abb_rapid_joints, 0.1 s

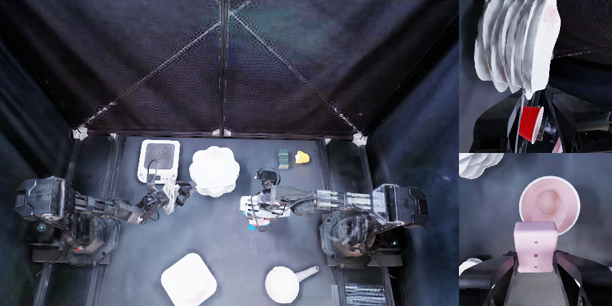R joints -7 -5 15 0 74 89, 39 -120 189, 2 11 -99, -10 -99 -11, 35. L joints 10 -2 60 -42 -43 -75, 157 99 126, 57 -74 -36, 31 -22 93, 22. Camera -236 5 1243, 43 -3 -90, 1 -100 3
T_ROB_R: MoveAbsJ [-7.1,-5.3,14.8,0.2,73.7,89.0], vmax, fine, tool0;
T_ROB_R: g_MoveTo 35.1;
T_ROB_L: MoveAbsJ [9.6,-1.6,60.0,-41.6,-43.2,-74.6], vmax, fine, tool0;
T_ROB_L: g_MoveTo 22.2;

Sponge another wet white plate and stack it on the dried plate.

T_ROB_R: g_MoveTo 0.0;
T_ROB_L: MoveAbsJ [10.9,1.3,58.9,-38.1,-44.1,-77.4], vmax, fine, tool0;
T_ROB_L: g_MoveTo 22.4;
